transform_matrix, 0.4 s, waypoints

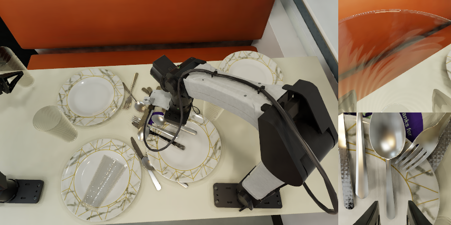R 230 -155 77, 2 7 -100, 96 -29 0, 28. L 386 423 128, 83 -44 -33, -49 -87 -8, 74. Camera -47 -145 688, 44 2 -90, 2 -100 -2
right matrix: 0.291 0.956 0.021 0.230 0.954 -0.292 0.074 -0.155 0.077 -0.002 -0.997 0.077; gripper: 0.028
left matrix: 0.254 -0.488 0.835 0.386 -0.230 -0.869 -0.439 0.423 0.940 -0.080 -0.333 0.128; gripper: 0.074

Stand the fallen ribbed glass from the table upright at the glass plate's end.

right matrix: 0.288 0.957 0.018 0.229 0.955 -0.289 0.071 -0.154 0.073 -0.003 -0.997 0.076
left matrix: 0.302 -0.504 0.809 0.379 -0.162 -0.864 -0.477 0.418 0.940 0.013 -0.342 0.095; gripper: 0.055
